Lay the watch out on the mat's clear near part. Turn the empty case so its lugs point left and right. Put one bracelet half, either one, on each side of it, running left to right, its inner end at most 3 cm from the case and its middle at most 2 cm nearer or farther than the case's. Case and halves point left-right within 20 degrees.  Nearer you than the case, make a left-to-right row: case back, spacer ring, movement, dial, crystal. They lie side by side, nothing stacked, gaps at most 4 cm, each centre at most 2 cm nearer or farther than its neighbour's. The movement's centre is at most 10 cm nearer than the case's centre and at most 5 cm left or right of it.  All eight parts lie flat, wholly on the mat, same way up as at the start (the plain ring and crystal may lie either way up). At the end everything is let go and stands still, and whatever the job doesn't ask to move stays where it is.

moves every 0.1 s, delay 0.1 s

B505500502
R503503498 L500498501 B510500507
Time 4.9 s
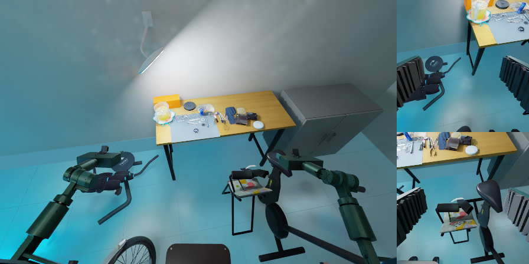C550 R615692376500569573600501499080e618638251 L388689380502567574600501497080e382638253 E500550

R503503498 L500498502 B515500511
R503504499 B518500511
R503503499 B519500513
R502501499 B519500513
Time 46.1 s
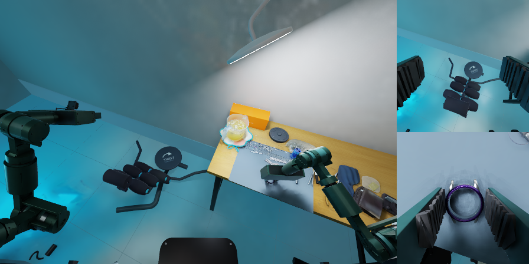C550 R593705344499597523600501499039e627640267 L391626378502567574600500497080e381634287 E500550

R504499501500482500490
R504499500500481500490
R505499500500482500490
R505500500500482500490
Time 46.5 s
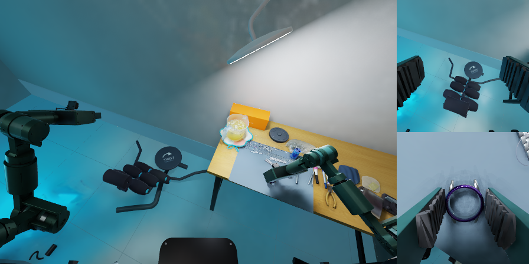C550 R595704344492597522595501530039e637636269 L391626378502567574600500497080e381634287 E500550

R505500500500481500490
R505500501500481500490
R505500501500482500490
R504500500500482500490
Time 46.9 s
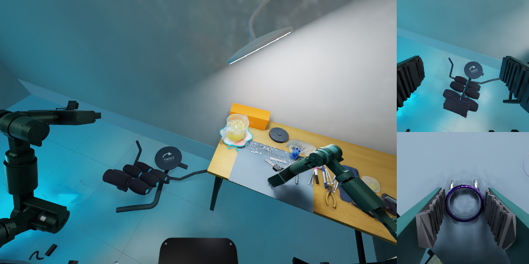C550 R597705343486597518583501556039e645632272 L391626378502567574600500497080e381634287 E500550

R504500500500482500490
R505500500500482500490
R505501500500482500490
R503501501500490500490
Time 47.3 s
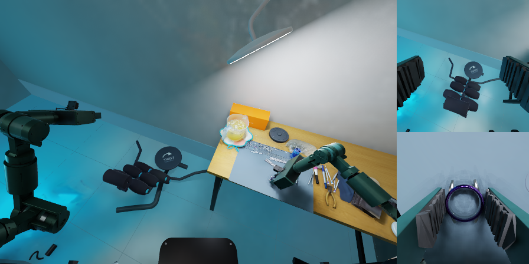C550 R598705343482597514567501575039e650629275 L391626378502567574600500497080e381634287 E500550

R503500501500490500490
R503501500500484500490
R503500500500490500490
R501501500
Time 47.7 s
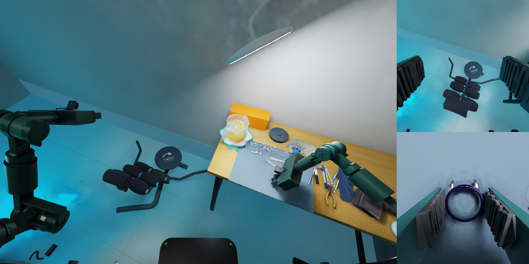C550 R600706343480597511550501586039e653626277 L391626378502567574600500497080e381634287 E500550

R500503501
R500502501
hold
hold
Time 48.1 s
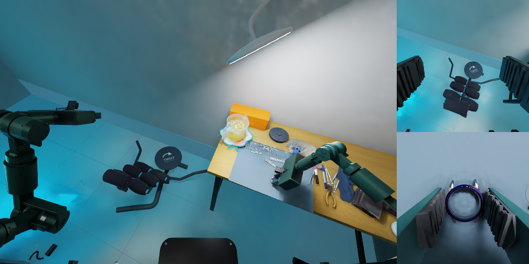C550 R600707343480597511551501586039e653626278 L391626378502567574600500497080e381634287 E500550

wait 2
R500499500500500500514
R500499500500500500511
R500493500500500500505
R500488500
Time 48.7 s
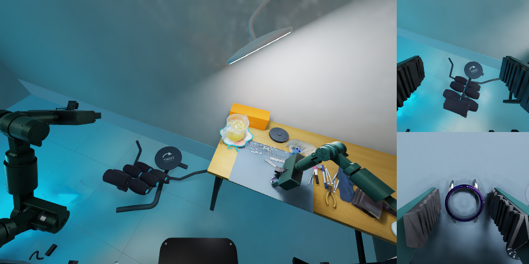C550 R600706343480597511550501586050e653626278 L391626378502567574600500497080e381634287 E500550

R499486500
R500491500
R500497500
hold
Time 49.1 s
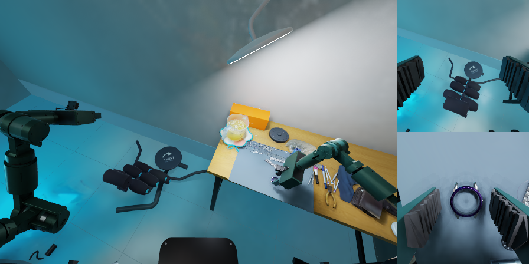C550 R599703343479597511550501586050e653625279 L391626378502567574600500497080e381634287 E500550

hold
R503499510501500499500e494503501
R511497532503502498500e479510505
R517498546504505499500e463517509
R518501541501507500500e455518510
